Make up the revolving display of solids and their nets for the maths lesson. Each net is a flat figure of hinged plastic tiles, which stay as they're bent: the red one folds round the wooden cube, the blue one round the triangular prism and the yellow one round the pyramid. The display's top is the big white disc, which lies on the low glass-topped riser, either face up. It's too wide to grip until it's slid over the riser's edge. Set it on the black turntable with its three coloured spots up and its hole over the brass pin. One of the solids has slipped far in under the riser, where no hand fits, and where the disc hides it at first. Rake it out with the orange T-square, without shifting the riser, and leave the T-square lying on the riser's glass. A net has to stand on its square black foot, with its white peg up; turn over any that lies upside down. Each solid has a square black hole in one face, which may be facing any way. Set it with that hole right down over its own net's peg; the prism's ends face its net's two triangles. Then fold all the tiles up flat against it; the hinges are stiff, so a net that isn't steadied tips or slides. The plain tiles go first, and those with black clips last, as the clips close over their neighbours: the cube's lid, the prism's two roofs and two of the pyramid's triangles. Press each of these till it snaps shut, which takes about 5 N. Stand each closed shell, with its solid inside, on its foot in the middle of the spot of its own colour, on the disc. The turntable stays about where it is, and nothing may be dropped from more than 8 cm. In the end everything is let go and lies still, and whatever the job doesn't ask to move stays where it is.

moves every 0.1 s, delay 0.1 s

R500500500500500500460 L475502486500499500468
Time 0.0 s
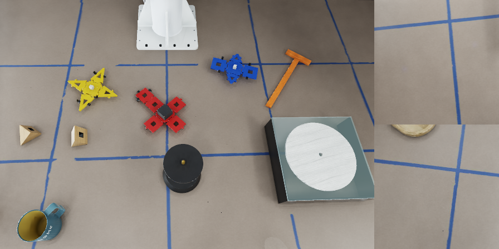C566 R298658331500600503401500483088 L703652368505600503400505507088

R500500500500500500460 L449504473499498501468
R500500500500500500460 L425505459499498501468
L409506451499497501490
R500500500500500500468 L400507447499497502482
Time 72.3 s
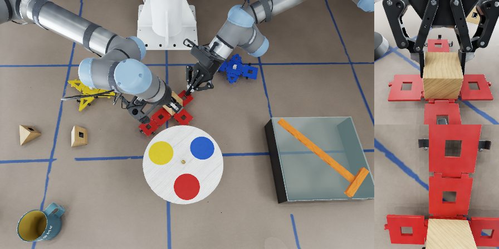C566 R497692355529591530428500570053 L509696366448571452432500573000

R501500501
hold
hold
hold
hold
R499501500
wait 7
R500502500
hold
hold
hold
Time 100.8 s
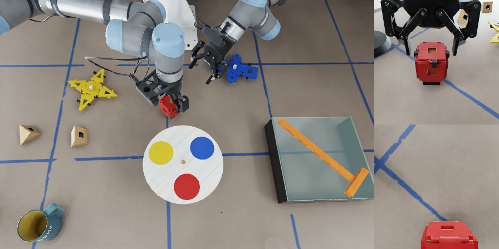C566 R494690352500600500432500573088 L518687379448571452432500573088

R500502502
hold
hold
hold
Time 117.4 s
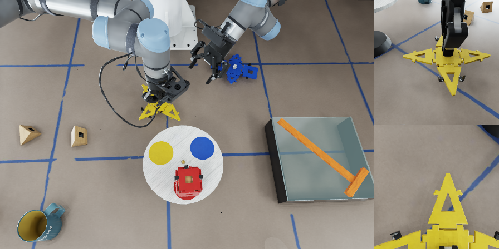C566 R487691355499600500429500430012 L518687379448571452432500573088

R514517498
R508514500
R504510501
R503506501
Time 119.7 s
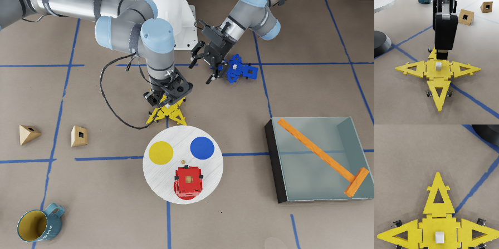C566 R487687354501600502423502436050 L518687379448571452432500573088

R397475476511532497500
R392484475512533497500
R389491474513534498500
R388495474513534498500
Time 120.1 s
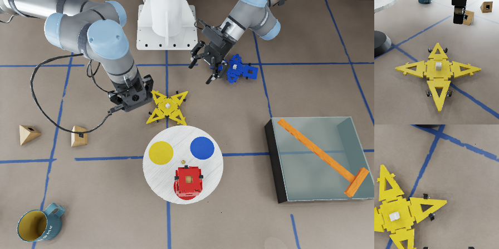C566 R463680348505599510410509458050 L518687379448571452432500573088

R387497474514534498500
R386498474514534499500
R386498474514534500500
R385498474515534501500
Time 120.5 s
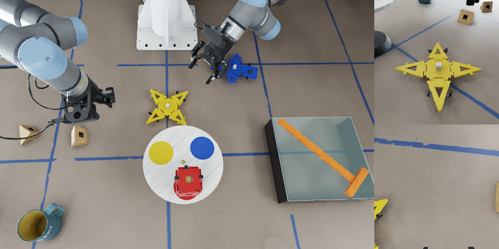C566 R437679341511598519402513486050 L518687379448571452432500573088

R385500473516533502500
R386500474516533502500
R387504474516533503500
R387508474517533504500
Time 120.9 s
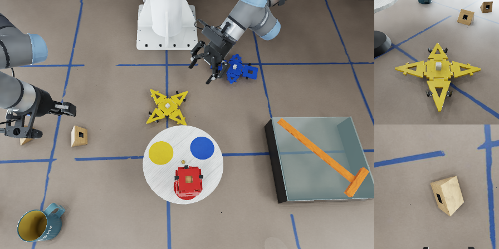C566 R410679335516595527402512515050 L518687379448571452432500573088

R388518474517533504500
R388527475518532505500
R415523481514524504500
R441517488509517503500
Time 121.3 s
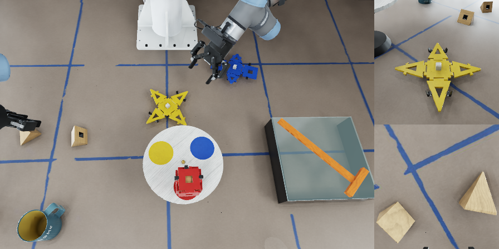C566 R383682328521591536409504542050 L518687379448571452432500573088

R466510494505510501500
R482505497503505501500
R490503499501503500500
R494502499
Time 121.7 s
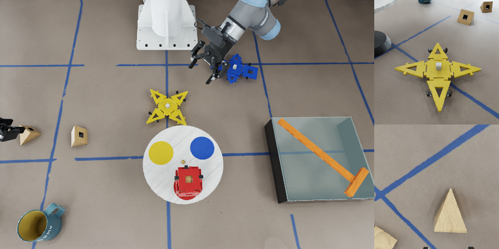C566 R373685326523589539414500552050 L518687379448571452432500573088

R497501500
hold
hold
hold
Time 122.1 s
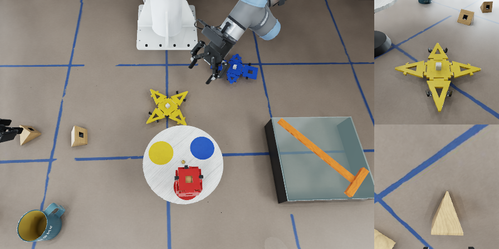C566 R371686326524589539415500553050 L518687379448571452432500573088

hold
hold
hold
R495516494500501500516
R489533487500502500516
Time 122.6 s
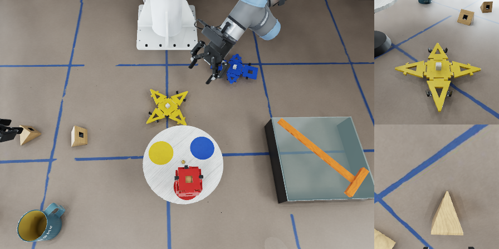C566 R372686326524589538415500553050 L518687379448571452432500573088

R491547491501502500516
R496554497501502500516
R501548504
R504540508
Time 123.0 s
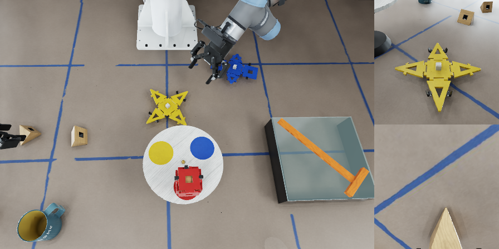C566 R369695324525589538416500554066 L518687379448571452432500573088

R505527507
R504517505
R503509502
R502505501
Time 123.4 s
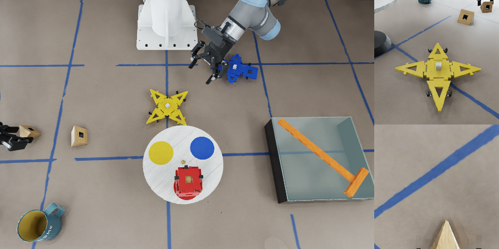C566 R370703326525589539416500555066 L518687379448571452432500573088

R501503500
hold
hold
hold
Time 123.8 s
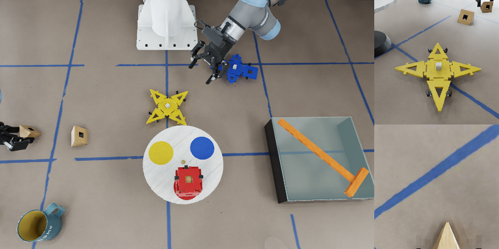C566 R370704326525589539416500555066 L518687379448571452432500573088

hold
R500499500500500500460
R500499500500500500460
R500499500500500500460
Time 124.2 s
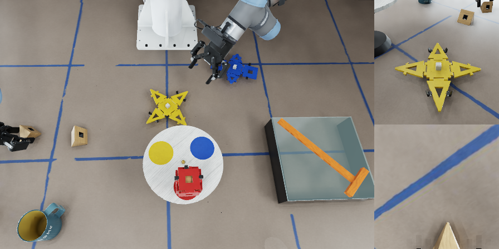C566 R371704326525589539416500555066 L518687379448571452432500573088

hold
R500499500499500500460
R500499500499500500460
R500485500499500500460
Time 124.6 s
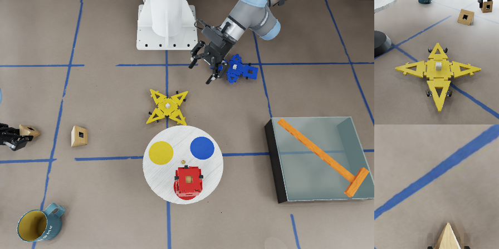C566 R371704326525589539416500555040 L518687379448571452432500573088

R499470501500500500460
R502466501491499503490
R505465501483498506490
R508474501466496512490
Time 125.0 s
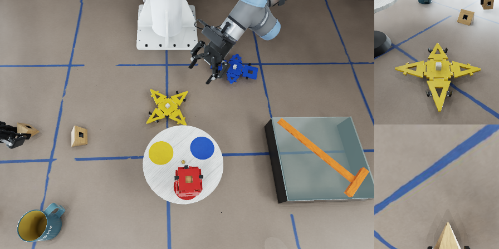C566 R371698326524590536416501554040 L518687379448571452432500573088

R510481500453495517490
R513488500442494521490
R516490499436493523490
R518489499433493525490
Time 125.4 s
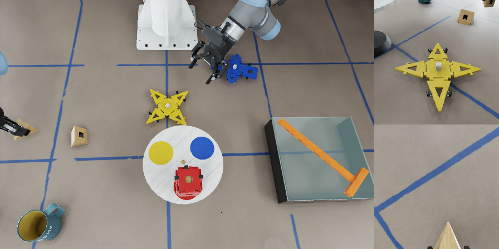C566 R372695327509600505413506548040 L518687379448571452432500573088

R520488499432493526490
R520488500431493529490
R520488501429493531490
R519488502427493534490
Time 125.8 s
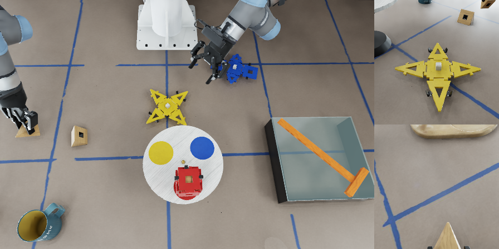C566 R375694326490589456409509540040 L518687379448571452432500573088

R519488504425493537490
R520500507436494532490
R523512509448493527490
R526514510462493519490
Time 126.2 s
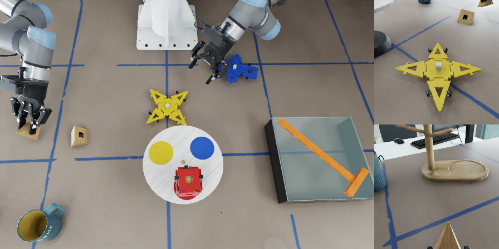C566 R376694325472554421407504536040 L518687379448571452432500573088

R523516509477493512490
R516515507488495506490
R508514504495497503490
R504510502
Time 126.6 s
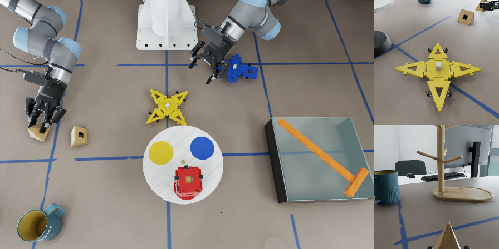C566 R381697327471529409405500530040 L518687379448571452432500573088

R502507501
R501504501
R501503501
R500502500
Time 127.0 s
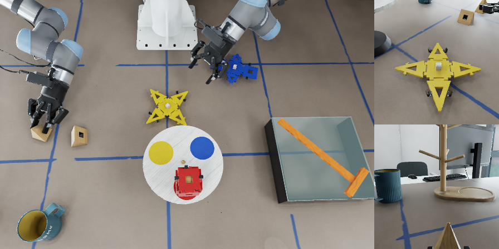C566 R382699327472528408404500529040 L518687379448571452432500573088

hold
hold
hold
hold
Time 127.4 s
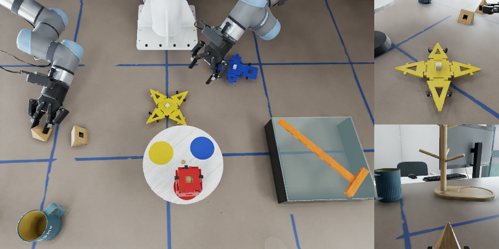C566 R382699327472528408404500529040 L518687379448571452432500573088

hold
R500500500500500500530
R500500500500500500530
R500500500500500500530
R500500500500500500530
